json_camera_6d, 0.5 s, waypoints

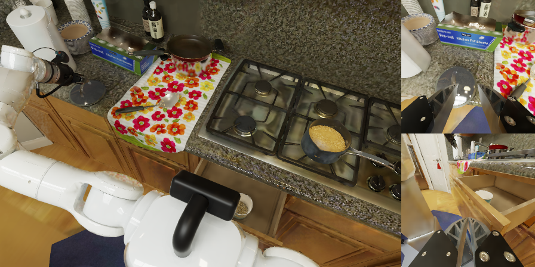R 228 407 895, -59 -37 72, 76 -54 35, 0. L -481 -219 1061, 19 -8 98, 95 25 -17, 40. Camera 886, 0 -56 -83
{"right": {"position": [0.228, 0.407, 0.895], "rotation": [-0.256, -0.757, -0.601, 0.764, -0.539, 0.354], "gripper": 0.000}, "left": {"position": [-0.481, -0.219, 1.061], "rotation": [0.231, -0.965, -0.123, 0.954, 0.249, -0.167], "gripper": 0.040}}

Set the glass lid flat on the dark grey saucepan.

{"right": {"position": [0.222, 0.416, 0.905], "rotation": [-0.251, -0.761, -0.598, 0.764, -0.535, 0.360], "gripper": 0.000}, "left": {"position": [-0.513, -0.231, 1.072], "rotation": [0.203, -0.972, -0.118, 0.965, 0.219, -0.147], "gripper": 0.041}}
